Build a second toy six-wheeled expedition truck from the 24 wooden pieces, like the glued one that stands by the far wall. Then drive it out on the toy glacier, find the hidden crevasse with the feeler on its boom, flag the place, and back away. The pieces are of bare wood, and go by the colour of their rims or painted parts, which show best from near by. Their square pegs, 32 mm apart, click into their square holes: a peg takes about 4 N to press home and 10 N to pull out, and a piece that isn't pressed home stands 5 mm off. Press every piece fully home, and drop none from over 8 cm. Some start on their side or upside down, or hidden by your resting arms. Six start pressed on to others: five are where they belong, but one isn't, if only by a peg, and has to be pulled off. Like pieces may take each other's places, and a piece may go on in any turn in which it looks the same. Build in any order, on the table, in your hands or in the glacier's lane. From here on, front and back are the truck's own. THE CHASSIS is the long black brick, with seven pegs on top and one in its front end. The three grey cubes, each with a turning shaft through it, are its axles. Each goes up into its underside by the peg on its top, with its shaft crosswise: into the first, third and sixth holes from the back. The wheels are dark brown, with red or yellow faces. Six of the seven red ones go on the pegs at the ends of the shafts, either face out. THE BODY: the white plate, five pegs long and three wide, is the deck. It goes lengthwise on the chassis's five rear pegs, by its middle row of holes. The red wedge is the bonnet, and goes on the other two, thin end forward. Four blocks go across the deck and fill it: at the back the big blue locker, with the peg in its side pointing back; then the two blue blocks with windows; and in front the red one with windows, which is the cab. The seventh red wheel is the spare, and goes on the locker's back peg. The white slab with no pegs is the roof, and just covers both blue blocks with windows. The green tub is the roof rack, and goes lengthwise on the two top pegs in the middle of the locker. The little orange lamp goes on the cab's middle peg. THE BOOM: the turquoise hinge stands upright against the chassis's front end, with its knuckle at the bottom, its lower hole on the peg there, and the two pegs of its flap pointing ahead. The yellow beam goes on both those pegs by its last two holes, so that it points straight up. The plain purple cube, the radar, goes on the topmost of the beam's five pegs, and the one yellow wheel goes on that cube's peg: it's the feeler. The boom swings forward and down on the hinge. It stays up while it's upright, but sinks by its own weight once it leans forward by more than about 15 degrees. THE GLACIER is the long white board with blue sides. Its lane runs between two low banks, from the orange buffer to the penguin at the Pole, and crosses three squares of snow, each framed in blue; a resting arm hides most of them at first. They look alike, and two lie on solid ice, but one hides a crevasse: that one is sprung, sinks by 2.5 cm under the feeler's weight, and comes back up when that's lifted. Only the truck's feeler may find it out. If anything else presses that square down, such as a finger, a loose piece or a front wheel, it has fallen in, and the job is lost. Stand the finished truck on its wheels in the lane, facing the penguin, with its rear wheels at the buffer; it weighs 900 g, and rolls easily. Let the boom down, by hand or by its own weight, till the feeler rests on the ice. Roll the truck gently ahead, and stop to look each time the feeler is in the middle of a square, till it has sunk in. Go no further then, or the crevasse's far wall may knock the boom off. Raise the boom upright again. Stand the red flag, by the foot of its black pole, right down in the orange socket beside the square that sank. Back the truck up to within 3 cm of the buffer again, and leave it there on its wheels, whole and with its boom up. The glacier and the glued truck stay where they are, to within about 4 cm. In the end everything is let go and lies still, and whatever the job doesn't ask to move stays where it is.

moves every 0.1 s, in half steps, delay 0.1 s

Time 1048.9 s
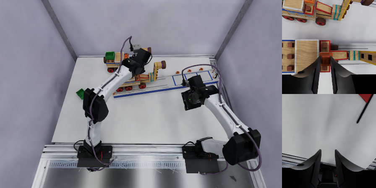C559 R561713347491594533596500527029 L487694405489564576599498516020

L498512507
L500496510505498496490
L502492509505498496490
L502492509
L500492507
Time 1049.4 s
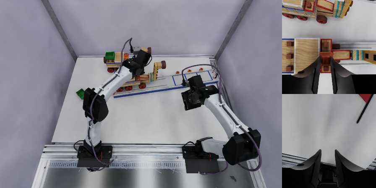C559 R561713347491594533596500527029 L486696405488565575599500516020

L500494507
L501494504
L500496503
hold
hold
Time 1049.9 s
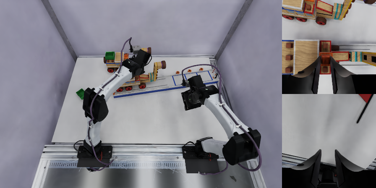C559 R561713347491594534596500527029 L486696406489564576599498516020

hold
L497502500
L493506500
L493506500
L494500499
L494500499
L494500499
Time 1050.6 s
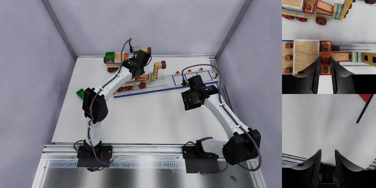C559 R561713347491594534596500527029 L486696406489564576599498516020

L496500498
L494500499
L494500499
L496500498
hold
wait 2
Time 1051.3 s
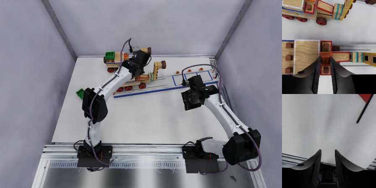C559 R561713347491594534596500527029 L486696406489564576599498517020

L497518492494502502490
L495536486488502504490
L494548482483502507490
L493558478480504510490
L492564476478504511490
L495560476480504513490
L500560473480504513490
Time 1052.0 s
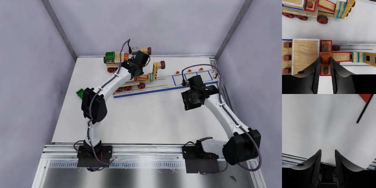C559 R561713347491594534596500527029 L485698405489565575599498517020

L499562471478504511490
L497568470477506512490
L498572467475506513490
L497576465474506515490
L497578462472506516490
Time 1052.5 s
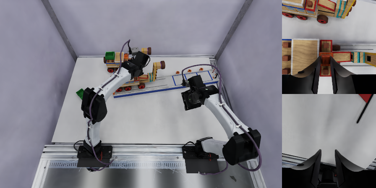C559 R561713347491594534596500527029 L485699405488565575599498517020

L497578462472506516490
L497578462472506516490
L497578462472506516490
L497578462472506516490
L497578462472506516490
L497578462472506516490
L497578462472506516490
L497578462472506516490
L489594456469506515490
L485608449469506515490
L481616444467506517490
L481620444465508516490
L481620444457506517490
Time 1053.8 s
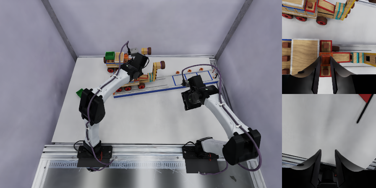C559 R561713347491594534596500527029 L484699405490562578598495517020

L482618446451506514490
L490616450445506516490
L491612452441506518490
L495612454443506524490
L497610452450506527490
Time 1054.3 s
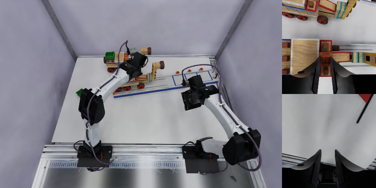C559 R561713347491594534596500527029 L484699405490565575598495517020

L496610451460506530490
L496610451468508531490
L494614448471508529490
L486616448476508525490
L485616449470506520490
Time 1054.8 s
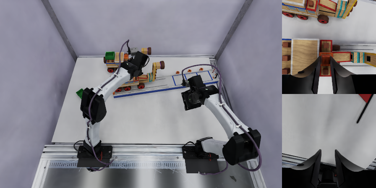C559 R561713347491594534596500527029 L484699405489564576598497518020

L485616449462506516490
L490616450454508519490
L493614450448508521490
L493614450450508520490
L493614450450508520490
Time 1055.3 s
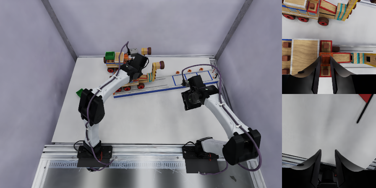C559 R561713347491594534596500527029 L483699405489562577598496518020

L492614449453508520490
L490614450455508521490
L490614450455508521490
L490614450455508521490
L490614450455508521490
L490614450455508521490
L493582463466506515490
L494552475477504509490
L496522485489502506490
L498492497500500500490
L498496494
L498498494
L498498494
L498498494
L498498494
L498498494
L501498494
L501498494
L499498496
L501498494
L499498496
L499498496
L499498496
L499498496
L499498496
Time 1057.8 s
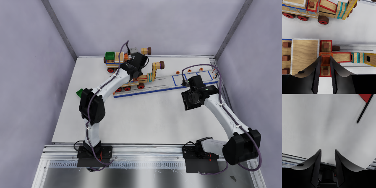C559 R561713347491594534596500527029 L483699405489564576598496517020

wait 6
L500492500503502500490
L500488500
L500488497
L500490497
L499490498
L499490498
L499490498
L499490498
L499490498
L499490498
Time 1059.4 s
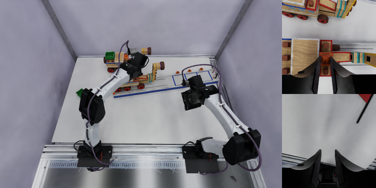C559 R561713347491594534596500527029 L484699404490565576599496516020

L498490501
L497490502
L498490504
L498490504
L498490504
L496508498498500504490
L493524490492500506490
L492538486488502507490
L491548482484502509490
L489556478480502510490
L489556478480502510490
L489562476478502511490
L489566476478502511490
L490572473476502511490
L489576471474502512490
L486582468472504513490
L488586467471504514490
L488586467471504514490
L488586467471504514490
L488586467471504514490
L486586468471504514490
L488584467471504514490
L488584467471504514490
L488584467471504514490
L486584468471504514490
L489566476477502509490
L493550483485502506490
L496532491492500503490
L499516498500500500490
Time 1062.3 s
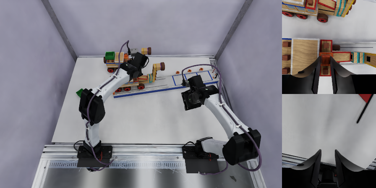C559 R561713347491594534596500527029 L484699404490565575599497516020

L499516498
L498518497
L496520498
L496520498
L496520498
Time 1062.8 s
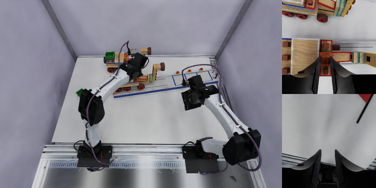C559 R561713347491594534596500527029 L484699403491565576599497515020

L496520498
L496520498
L497520500
L493538490488500507490
L490556480480500510490
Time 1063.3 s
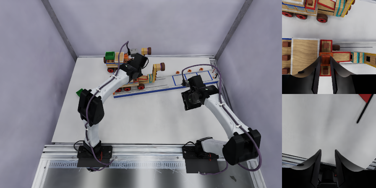C559 R561713347491594534596500527029 L484699403491564576599496515020

L490554480480500510490
L489566476474502512490
L487578470471502514490
L485586464466502515490
L485586464465502516490
L483594460463504517490
L483598457461504519490
L483604453457504519490
L481610451455504521490
L479614448454504522490
L480620445451504521490
L478620444449506522490
L480620445449506522490
L480620445449506522490
L480620445451504521490
L478620444451506521490
L478620444451506521490
L478620444451504521490
L478620444451506521490
L478620444451506521490
L482616446460506527490
L486612448468508531490
L482614446469508528490
L480616443468508524490
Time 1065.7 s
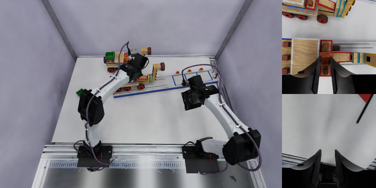C559 R561713347491594534596500527029 L484699403490563577599497515020

L474616445460506517490
L475616446454506515490
L478614449446504515490
L480612453442504516490
L483610453441504521490
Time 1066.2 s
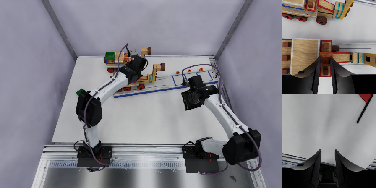C559 R561713347491594534596500527029 L484699403492561579599495514020

L487608452443504527490
L488608447451506531490
L490606446459506533490
L486608444464506529490
L480610445467506527490
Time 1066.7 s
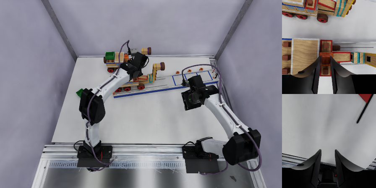C559 R561713347491594534596500527029 L484699404490565575599498515020

L477610445464506522490
L478610447459506518490
L482612446456506518490
L482612446454506519490
L482612446454506519490
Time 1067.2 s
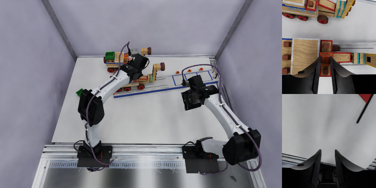C559 R561713347491594534596500527029 L484699403490562577599498515020

L482612446454506519490
L482612446454506519490
L482612446454506519490
L481612447454506519490
L482612446454506519490
L480616443463506517490
L477620442473508517490
L476620443467506512490
L475616446457506512490
L477620455443504517490
L478616457436502518490
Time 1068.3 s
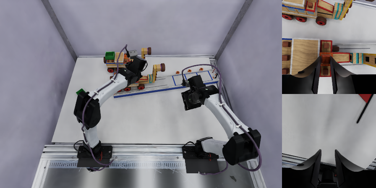C559 R561713347491594534596500527029 L484698402493559581599493514020

L482614459439502525490
L485610454443504530490
L486610448453506535490
L488610447463506537490
L485612446472506533490
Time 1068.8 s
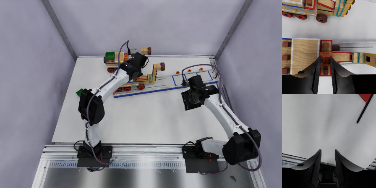C559 R561713347491594534596500527029 L484699404491565576599496514020

L477616445478506531490
L474616445472506523490
L472618446463506517490
L479618451453506517490
L481616454445504520490
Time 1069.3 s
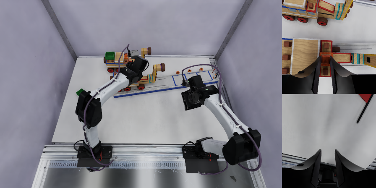C559 R561713347491594534596500527029 L484698402490558581599496514020

L481616454445504520490
L480616453448504521490
L479614448453504520490
L481614447453504520490
L481614447453504520490
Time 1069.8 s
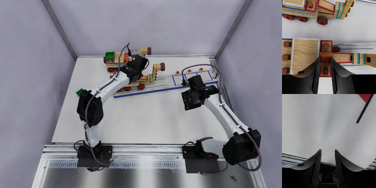C559 R561713347491594534596500527029 L484699403490560579599497514020

L481614447453504520490
L481614447453504520490
L481614447453504520490
L483608453443504517490
L485604459431504514490
L486604458435504520490
L491604454447506526490
L490604453466506528490
L490606450477508529490
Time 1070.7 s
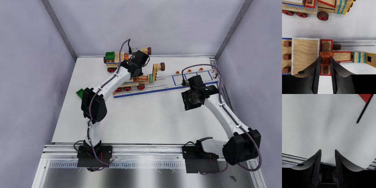C559 R561713347491594534596500527029 L484699404490568572599500514020

L482610449482506523490
L475614446482506516490
L473616450468504507490
L473618453456504501490
L475616459444502504490
